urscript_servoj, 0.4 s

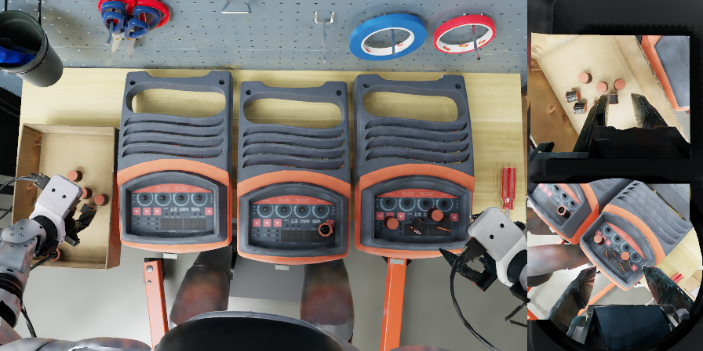R joints -7 -110 68 -6 62 -27 19, 139 -291 157, 35 41 -85, 73 -68 -3, 69. L joints -1 68 -32 32 -48 -1 -31, 165 340 61, 37 -20 -91, -48 -88 1, 32. Camera 153 0 855, 10 2 -99, 3 -100 -2
servoj([-0.1303, -1.9138, 1.1817, -0.1099, 1.0776, -0.4628, 0.3395]) # right
rq_move(40) # right
servoj([-0.0151, 1.1944, -0.5660, 0.5572, -0.8398, -0.0116, -0.5483]) # left
rq_move(155) # left

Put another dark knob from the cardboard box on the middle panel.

servoj([-0.1321, -1.9193, 1.1804, -0.0979, 1.0816, -0.4631, 0.3364]) # right
rq_move(36) # right
servoj([-0.1946, 1.0013, -0.6254, 0.8502, -0.7280, -0.0739, -0.6040]) # left
rq_move(158) # left
